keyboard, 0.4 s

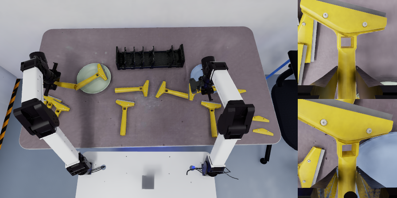R 301 893 388, 10 99 4, -11 -3 99, 24. L -484 869 412, -13 98 15, 19 -12 97, 24. Camera 964, 0 94 35, 100 0 0

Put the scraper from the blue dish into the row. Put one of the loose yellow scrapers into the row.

R> a29 f2 s59 e40 j2 x24 L> d51 f3 s67 e34 l3 x24
